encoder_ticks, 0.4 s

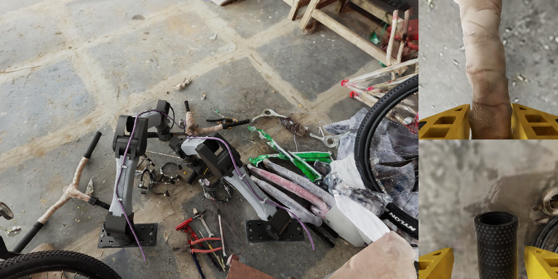R joints 45 156 105 -45 11 82, 331 18 23, 6 -20 -98, -60 -79 13, 54. L joints -11 151 103 -30 2 71, 502 167 59, 21 -8 -98, -97 -15 -19, 29. Camera -130 -30 1123, 49 -1 -87, -3 -100 -1
2558,3822,3241,1539,2172,2980,54,1922,3763,3224,1707,2074,2853,29

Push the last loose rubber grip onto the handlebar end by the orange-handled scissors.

2565,3832,3227,1557,2173,2986,49,1913,3763,3206,1710,2055,2865,0
